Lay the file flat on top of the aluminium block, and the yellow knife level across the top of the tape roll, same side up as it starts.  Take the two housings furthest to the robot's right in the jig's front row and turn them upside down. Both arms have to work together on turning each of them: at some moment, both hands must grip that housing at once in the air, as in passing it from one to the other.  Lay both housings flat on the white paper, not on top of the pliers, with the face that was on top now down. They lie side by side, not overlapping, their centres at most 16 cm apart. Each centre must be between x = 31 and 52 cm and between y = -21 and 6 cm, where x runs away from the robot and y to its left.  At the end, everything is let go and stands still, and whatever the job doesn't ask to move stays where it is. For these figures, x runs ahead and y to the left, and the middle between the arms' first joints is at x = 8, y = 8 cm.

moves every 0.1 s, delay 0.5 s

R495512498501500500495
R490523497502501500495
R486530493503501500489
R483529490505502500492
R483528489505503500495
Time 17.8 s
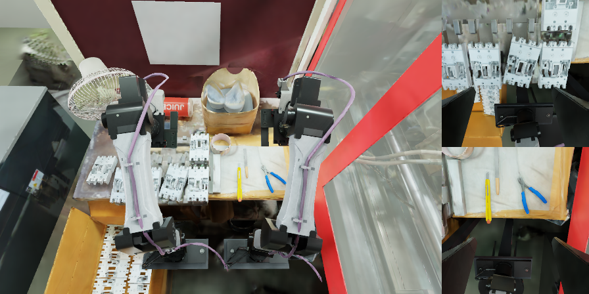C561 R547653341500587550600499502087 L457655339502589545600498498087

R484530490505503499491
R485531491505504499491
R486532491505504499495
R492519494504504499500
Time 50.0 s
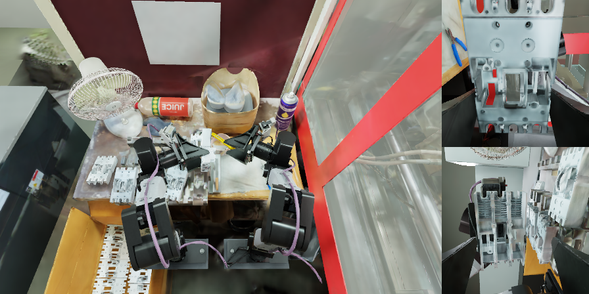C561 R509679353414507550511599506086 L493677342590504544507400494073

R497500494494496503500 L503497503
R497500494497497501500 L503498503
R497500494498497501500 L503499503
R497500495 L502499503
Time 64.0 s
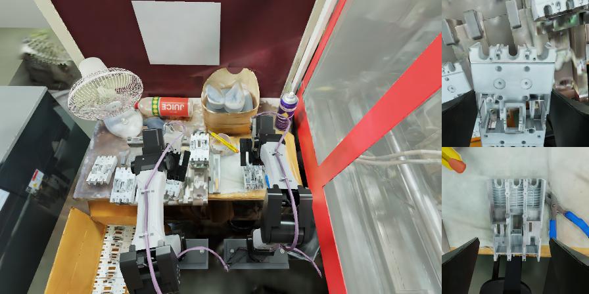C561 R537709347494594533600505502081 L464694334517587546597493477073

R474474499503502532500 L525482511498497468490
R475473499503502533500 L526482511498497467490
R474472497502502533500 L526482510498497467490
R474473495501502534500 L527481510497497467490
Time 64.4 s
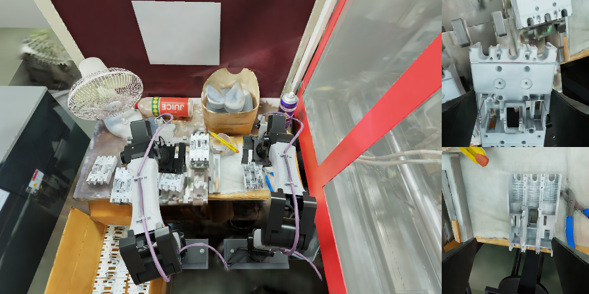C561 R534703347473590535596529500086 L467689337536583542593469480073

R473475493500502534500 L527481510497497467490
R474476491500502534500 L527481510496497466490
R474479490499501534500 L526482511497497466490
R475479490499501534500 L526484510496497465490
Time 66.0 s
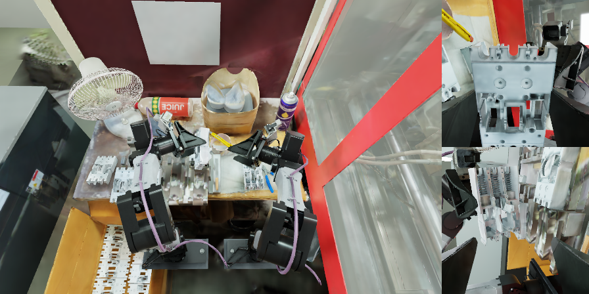C561 R513680346415517551526596510086 L489679355586515548526405484073

R492505489485497514500 L511509491480503485490
R494511491480497512500 L508510491479503488490
R496512493481498509500 L505509492483502491490
R497510494487498506500 L504508492489502494490
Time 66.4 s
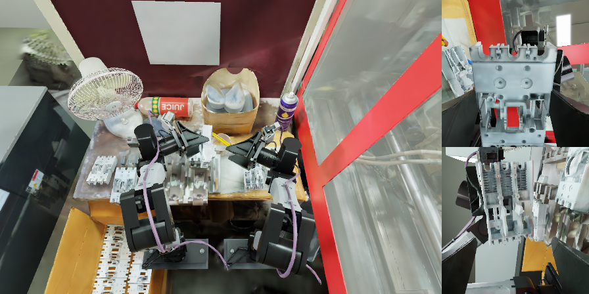C561 R510676344413506550512599509086 L492675354588504547513402485073

R498510494491498504500 L504509492491501496490
R498512495492498503500 L504510492491501497490
R498512495493498502500 L503507494494501498490
R499509495495499502500 L502503496
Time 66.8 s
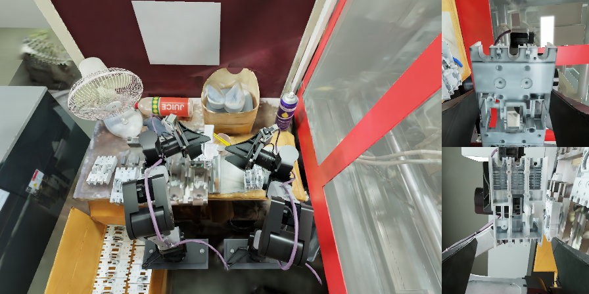C561 R508674343412501548503600505086 L494675354589500546503400494073

R499505496 L501501497
R499503498
hold
hold
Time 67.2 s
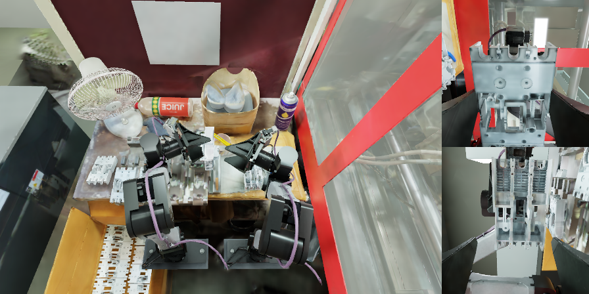C561 R508676342412501548500600499086 L495677352589500545499400502073

hold
hold
R491499500500499499500
R482499501
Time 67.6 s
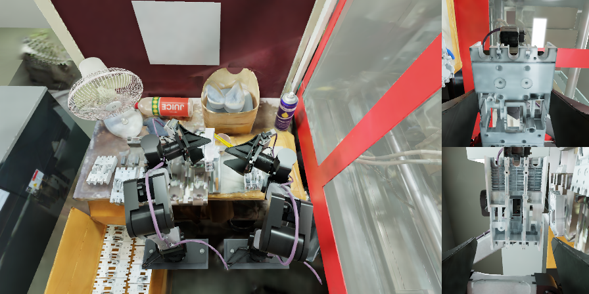C561 R508677342412501547499600497086 L495678352589501545499400503073

R484498502
R487495504504503498500
R488495505503504498500
R487495505504504498500
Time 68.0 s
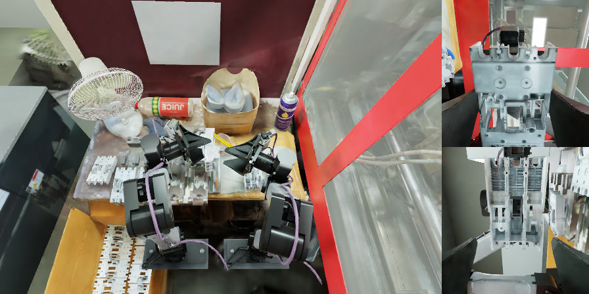C561 R507677341411501546499600495086 L495678351589500545499400503073

R492495505505504498500
R494495505505505499500
R495495505505504499500
R493495504504504499500
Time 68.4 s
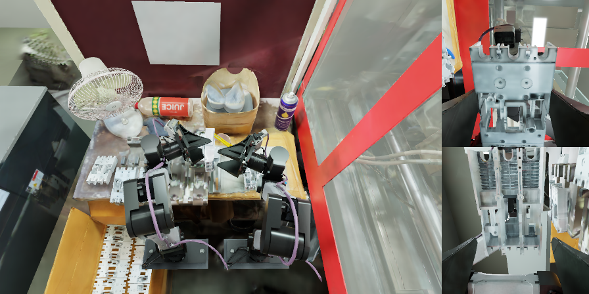C561 R500678340409503542499600491086 L495678351589500545499400503073

R493495504503504499500
R493495504503504499500
R496495504503504499500
R499496504503504499500
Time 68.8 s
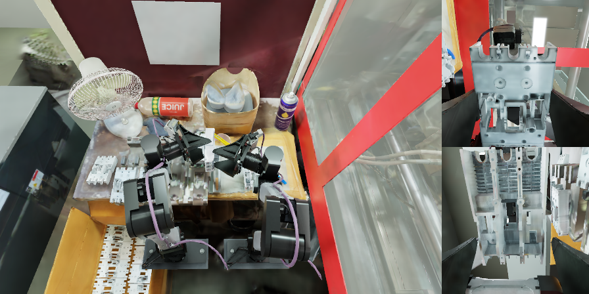C561 R497678340410503543500600493086 L495678351589500545499400503073

R501496503503503499500
R501496502503503499500
R501496502503503499500
R501496502503503499500
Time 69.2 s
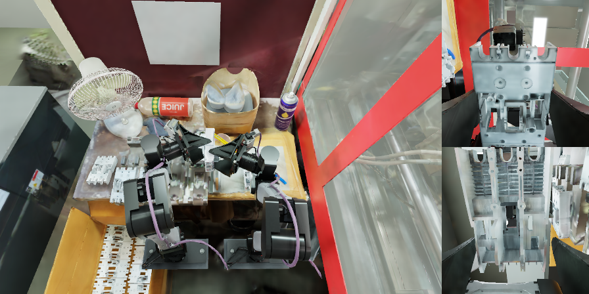C561 R494678341410503543500600493086 L495678351589500545499400503073

R501496502504502499500
R500498501502501499460
R500499501501501500460
R500499501501500500460
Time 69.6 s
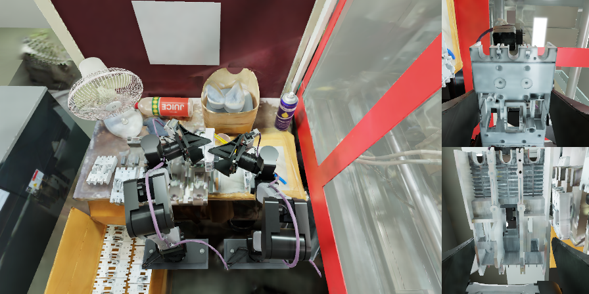C561 R494678341411503545500600493086 L495678351589500545499400503073

R500499501501500500460
R500499501501500500460
hold
hold
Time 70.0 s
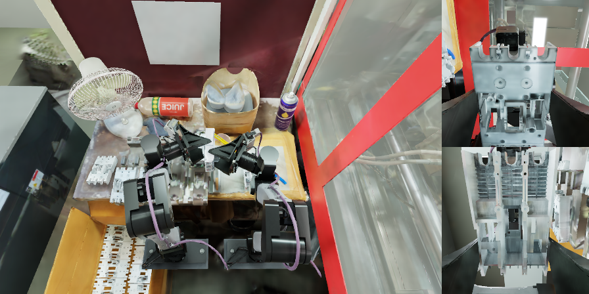C561 R494677341411503546501600495073 L495678351589500545499400503073

hold
hold
L500500500500500500515
L500500500500500500515
L500500501500500500513
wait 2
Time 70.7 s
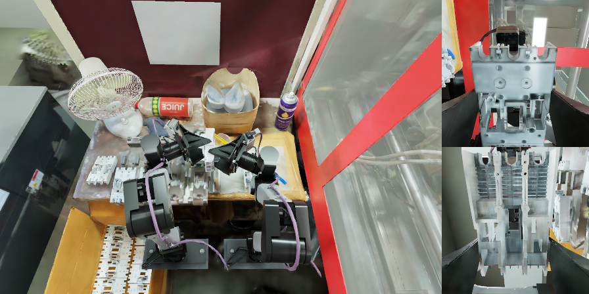C561 R494677341411503546501600495073 L495678351589500545499400503073

hold
hold
R510502500499500499490 L489500500500498501500
R520502500499499497490 L478500500500495502500
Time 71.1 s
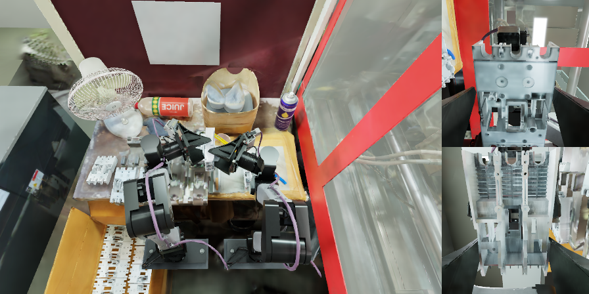C561 R494677342411502546501600496073 L495678351589500545499400503086

R521505498500499489490 L469496498502494509500
R517501496505497483490 L465492496505495516500
R513498495515495477490 L463481497520498526500
R511492499523492473490 L463480499532502534500
R512494503525492471490 L461487498530503536500
R513498505524493471490 L458494500527502537500
R513501506521494471490 L462502504524503534500
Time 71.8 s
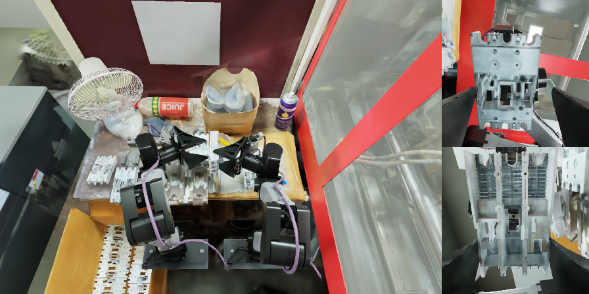C561 R499684341413518545506596474073 L488680349587511548496405530087

R513504505517494471490 L468508505518502528500
R512504505513495472490 L479509505511502518500
R511504505511495472490 L486508505506501510500
R512505505509496473490 L491506505502500505500
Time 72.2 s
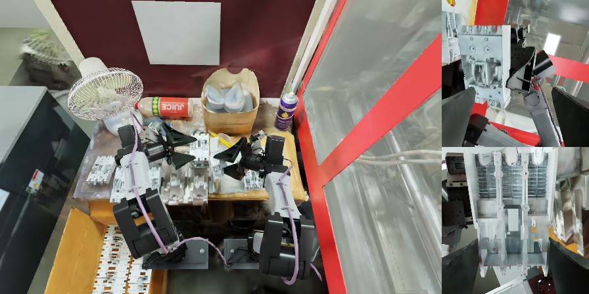C561 R502686338416538540532592480073 L479671346583525550518403518087

R512505504508497473490 L492504504
R513505504506497473490 L493502504
R513505504505498473490 L493501504
R514504505505499473490 L495501503
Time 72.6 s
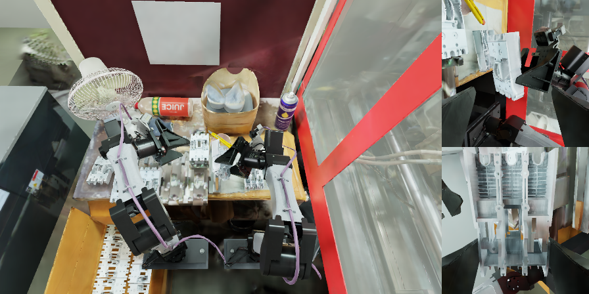C561 R505690338428558538559580488073 L473672346578535552540408502087

R515505505504499473490 L497500502
R516506505504500473490
R516506506504500473490
R516507505503500473490
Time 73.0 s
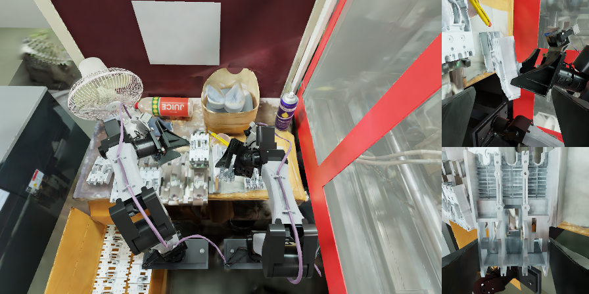C561 R507694336445576536579561494073 L472673347577536552542409501087

R516507505502501473490
R516509505502501474490
R517511506503502475490
R514516507503502481490
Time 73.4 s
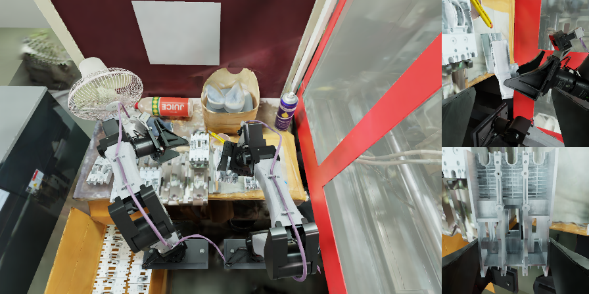C561 R510698336467587535593537498073 L471673347577536553542409501087

R512522507503503487490
R510528505502503492490
R509533498499503495490
R506524496498502497490
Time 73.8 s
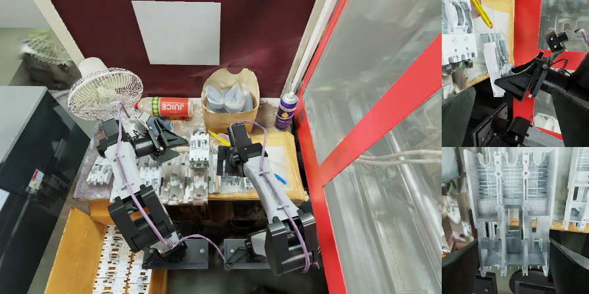C561 R513703335489594533599511502073 L471673347577536553542409502087

R505520497498502498490
R503518499
R503516498
R504516496498502498490
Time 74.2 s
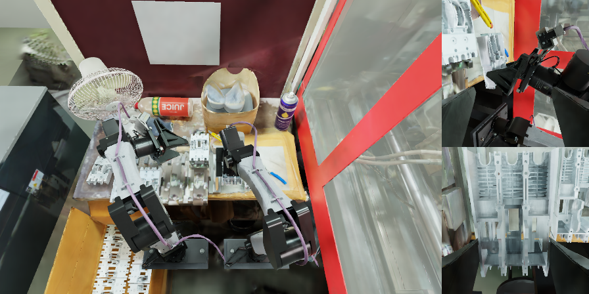C561 R515710338498593537600501501073 L471673347577536553542409502087

R504514497
R504514498
R503511496
R503510497
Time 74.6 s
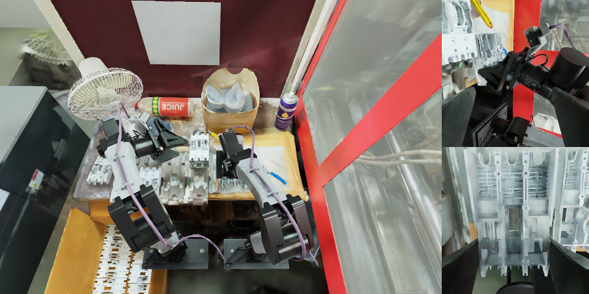C561 R515715338499593537600501501073 L471673347577536553542409502087

R503511497
R503513497
R504513496
R504509496
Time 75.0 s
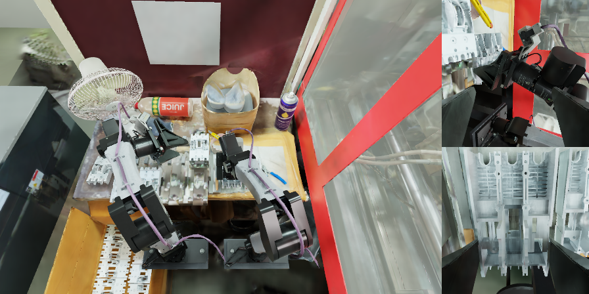C561 R515719338500593537600500501073 L471673347577536553542409502087

R503506496
R503504497
R503504497
R503504497
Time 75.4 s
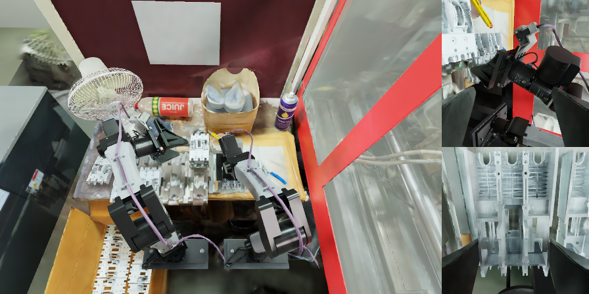C561 R515721339500593537600500501073 L471673347577536553542409502087

R503504497
R503504497
R502503498
hold
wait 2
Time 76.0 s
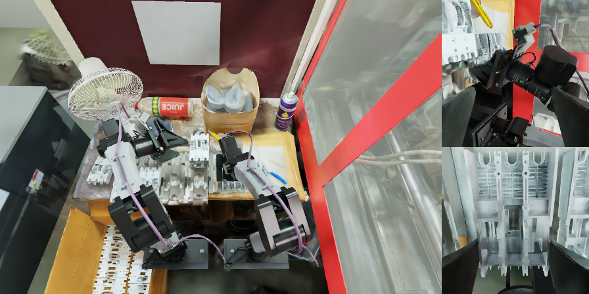C561 R515722338500593536600500501073 L471673347577536553542409502087

R500500500499501500514
R500500500499500500507
R500500500500500500505
hold
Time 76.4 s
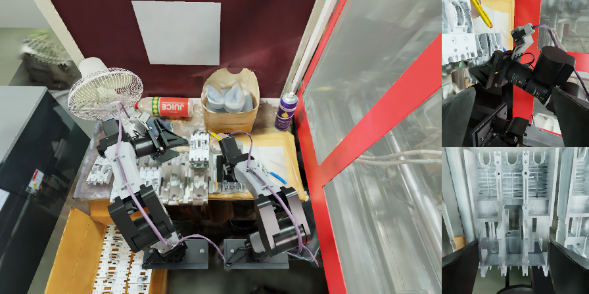C561 R516722338501593536600499500073 L471673347577536553542409502087

hold
hold
hold
hold
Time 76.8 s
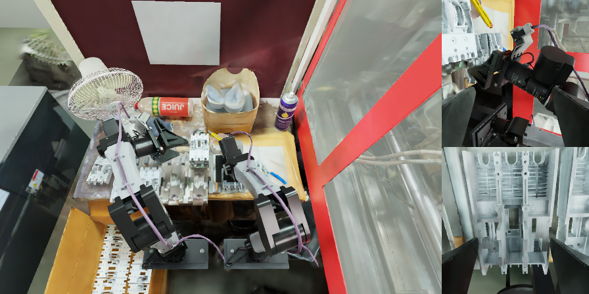C561 R516723338501593536600499500080 L471673347577536553542409502087

hold
R500492501
R500484501
R499474503
R495462511504500502500
R494448514506500503500
R495440513506500503500
R495440512506500503500
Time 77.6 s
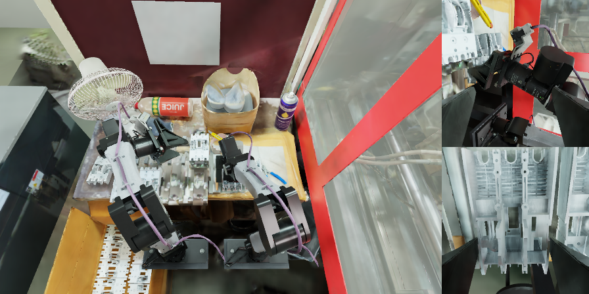C561 R517723335502595532600498500080 L471673347577536553542409502087

R495443512507500503500
R495460509506499503500
R496475507505500503500
R497486504504500502500
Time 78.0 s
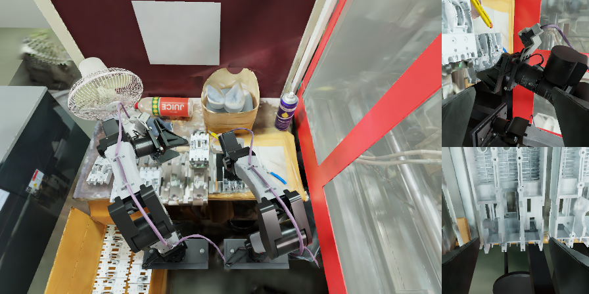C561 R517712335503595530600497500080 L471673347577536553542409502087

R497489503503499502500
R497488504503500502500
R498488504503500502500
R498489504503500502500
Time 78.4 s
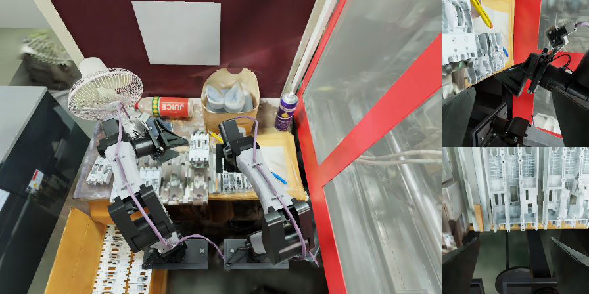C561 R516700338502594533600498500080 L471673347577536553542409502087

R498493502
R499497501
R499499500
hold
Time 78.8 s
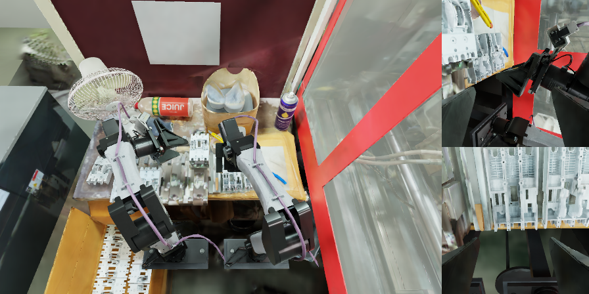C561 R516699338502594534600498500080 L471673347577536553542409502087

hold
hold
hold
hold
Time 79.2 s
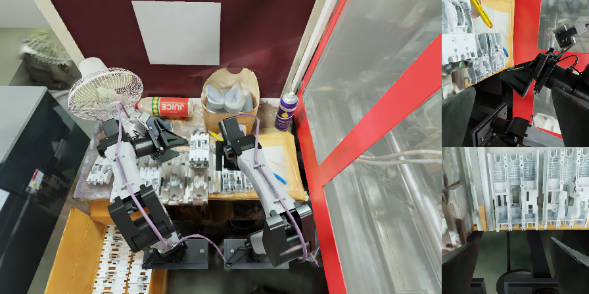C561 R515698339501593536600499500080 L471673347577536553542409502087

hold
hold
hold
hold
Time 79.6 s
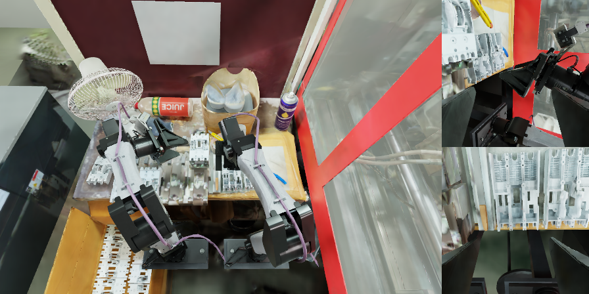C561 R515697339500593536600500500080 L471673347577536553542409502087

hold
hold
hold
hold
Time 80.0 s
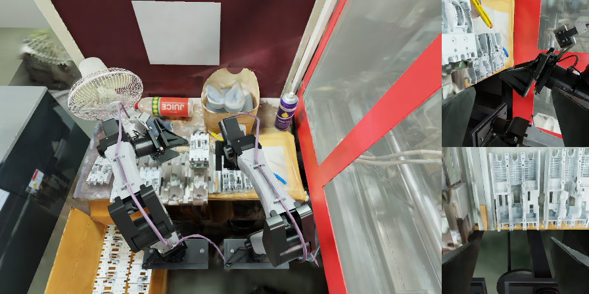C561 R515697339500593536600500500080 L471673347577536553542409502087

hold
hold
hold
hold
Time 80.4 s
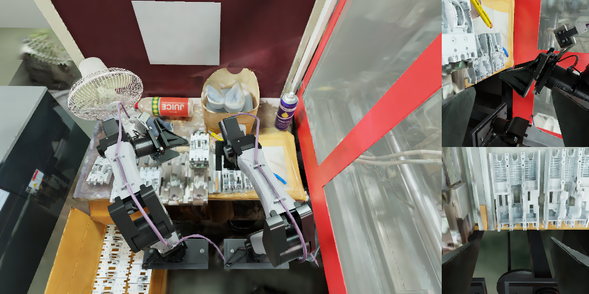C561 R515697339500593536600500500080 L471673347577536553542409502087

done
